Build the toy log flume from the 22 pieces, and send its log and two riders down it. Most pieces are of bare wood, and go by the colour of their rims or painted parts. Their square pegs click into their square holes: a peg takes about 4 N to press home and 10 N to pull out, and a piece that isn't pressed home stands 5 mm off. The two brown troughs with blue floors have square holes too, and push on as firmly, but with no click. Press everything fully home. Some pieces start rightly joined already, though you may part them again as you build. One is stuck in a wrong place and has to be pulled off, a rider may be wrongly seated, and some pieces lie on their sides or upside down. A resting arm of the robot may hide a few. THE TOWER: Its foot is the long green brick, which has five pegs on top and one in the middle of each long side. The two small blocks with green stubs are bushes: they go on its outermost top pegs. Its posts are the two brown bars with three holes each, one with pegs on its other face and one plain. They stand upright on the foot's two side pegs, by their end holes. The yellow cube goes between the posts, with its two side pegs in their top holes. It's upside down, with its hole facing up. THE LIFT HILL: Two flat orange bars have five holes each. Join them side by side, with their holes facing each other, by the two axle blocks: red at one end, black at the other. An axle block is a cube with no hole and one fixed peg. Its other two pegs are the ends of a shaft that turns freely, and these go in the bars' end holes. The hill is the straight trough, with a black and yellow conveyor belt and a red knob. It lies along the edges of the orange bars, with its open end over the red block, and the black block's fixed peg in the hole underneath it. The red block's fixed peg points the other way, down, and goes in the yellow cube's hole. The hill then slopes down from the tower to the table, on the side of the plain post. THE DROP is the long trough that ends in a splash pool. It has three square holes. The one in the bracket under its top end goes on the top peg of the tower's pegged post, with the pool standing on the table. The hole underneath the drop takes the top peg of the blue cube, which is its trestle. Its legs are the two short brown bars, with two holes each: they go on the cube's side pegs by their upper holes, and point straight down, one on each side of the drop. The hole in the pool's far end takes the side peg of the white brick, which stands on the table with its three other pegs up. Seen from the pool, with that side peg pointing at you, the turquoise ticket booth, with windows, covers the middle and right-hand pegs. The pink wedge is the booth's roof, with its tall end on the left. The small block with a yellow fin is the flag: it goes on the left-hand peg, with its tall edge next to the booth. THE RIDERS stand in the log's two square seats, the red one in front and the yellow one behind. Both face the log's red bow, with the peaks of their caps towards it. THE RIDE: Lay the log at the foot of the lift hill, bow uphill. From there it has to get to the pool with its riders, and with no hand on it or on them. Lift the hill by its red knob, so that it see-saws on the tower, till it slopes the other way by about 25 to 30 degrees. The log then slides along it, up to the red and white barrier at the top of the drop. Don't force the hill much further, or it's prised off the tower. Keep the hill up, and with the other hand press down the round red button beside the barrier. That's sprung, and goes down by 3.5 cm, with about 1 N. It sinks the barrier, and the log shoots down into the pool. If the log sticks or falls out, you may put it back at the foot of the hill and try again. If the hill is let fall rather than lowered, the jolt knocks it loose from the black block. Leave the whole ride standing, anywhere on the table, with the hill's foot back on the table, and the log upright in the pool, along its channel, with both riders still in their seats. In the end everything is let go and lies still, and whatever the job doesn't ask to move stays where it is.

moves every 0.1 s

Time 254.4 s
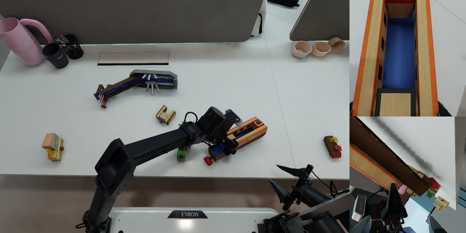C563 R577690293439538569459560431067 L547695326569571515548471417067

R512494515501492495524 L506480510491482487490
R516493522501488493506 L506479510491483486490
R517491529502487492500 L506479510492483486490
R514491531502488493500 L505479510492483485490
R509491533503488494500 L504478510491483485490
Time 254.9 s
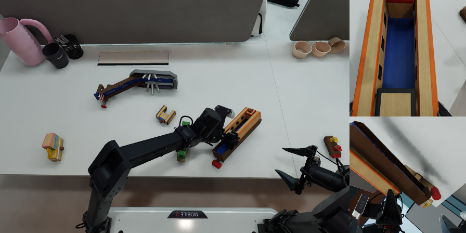C563 R583686304431543558479564426082 L546692328573564525563451440067

R506491534503488494500 L504477509491484484490
R502491535503489495500 L503476509491484484490
R500491535504490495500 L503476509492484483490
R497491535504490495500 L503476509491484483490
R495491536505491495500 L502475509491485482490
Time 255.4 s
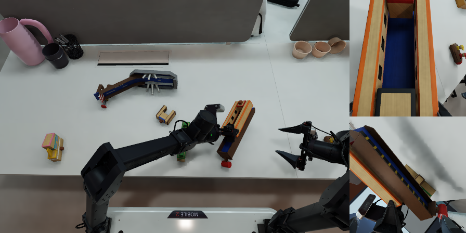C563 R583682318425546547496568427082 L544688330575557533566434464067

R491491535505491496500 L501475508491486482490
R489491534505491496500 L501475508492486481490
R486490533505491497500 L500474508492486481490
R485490533505492497500 L500474508491487481490
R483490532506492497500 L499473507491487480490
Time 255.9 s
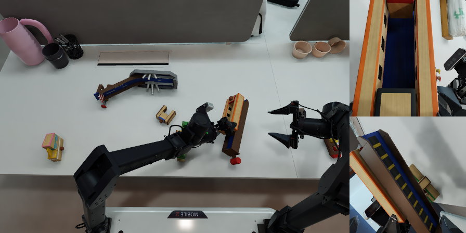C563 R576678334420547537511573432082 L542682331578546542554416494067

R481490531506492497500 L498473506491488480490
R479490529506492498500 L497473506491488480490
R478490528506492498500 L497473506492489479490
R476490527506493499500 L497473506492489479490
R474489526506493499500 L496473506491489479490
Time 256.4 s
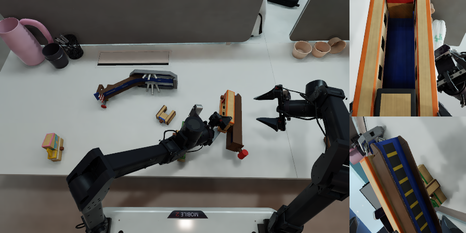C563 R565674346417547529521576439082 L540677332579536550531407518067

R476490523506494499500 L495472505491490478490
R478491520506494499500 L495472504492490478490
R482493516505496499500 L494472503492491477490
R486494513504497500500 L493472504492491477490
R489495511504498500500 L493472503492492477490
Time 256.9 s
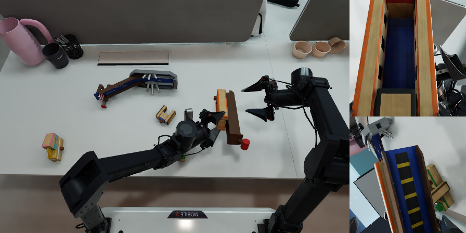C563 R556672352415546525526579444082 L536671332578525557502407538067

R490495510504498500500 L493472503492493477490
R489494509504497499500 L492472502492493477490
R489494509504497499500 L492473501493494478490
R489496508504498500500 L494476501496495482490
R490497508503498500500 L497479501498497486490
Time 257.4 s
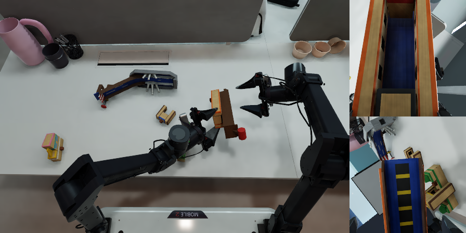C563 R552670355414545523528580446082 L533666332576516563477416549067

R489496509504498500500 L500483501500499491490
R488496508504498500500 L501484501502500493490
R489496508504498500500 L502486501503500495490
R490496508504499499500 L502486501504501495490
R493497507504499499500 L502486501504500495490
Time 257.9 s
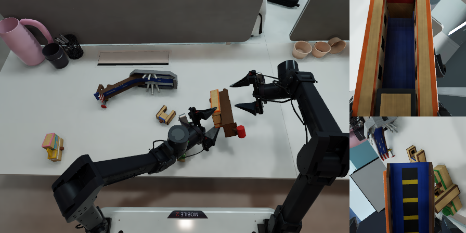C563 R546670357413545521529580448082 L532665332576513563473418550067

R493498507504499499500 L502486500504501495490
R494500506503500499500 L502490500503500497490
R494501506503500499500 L502495500
R496501505503500499500 L501497501
R497500505503500499500 L501497500
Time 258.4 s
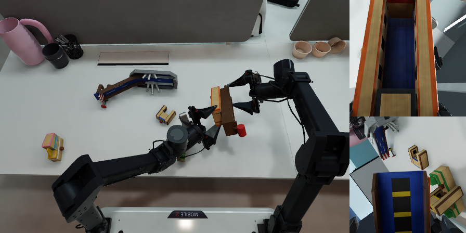C563 R544671358413544520529581449082 L532662333576509564470418548067

R498500504503501499500
R499500504503501499500
R500498504503500499500
R500495504504500499500
R500496504504500499500
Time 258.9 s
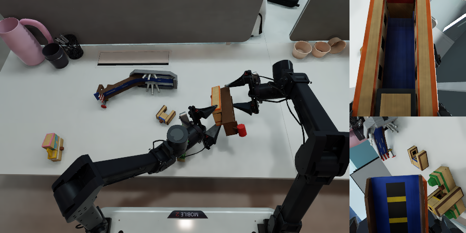C563 R543671358413544521529581448082 L533662333577509564470418548067

R500497504504500499500
R500497503503500499500
R500498501
hold
hold
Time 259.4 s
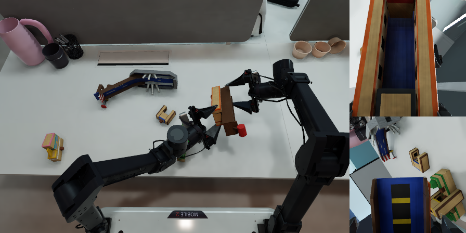C563 R543671359413544522529582450082 L533662333576509564470417548067

hold
hold
R498501501
R496502501
R494505502
R492507503500500501500
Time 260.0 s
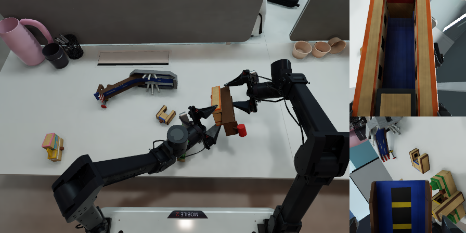C563 R542672359413544522530582452082 L533662333576509564470417548067

R491507504
R490507504
R490507504
R491508503
R494507503
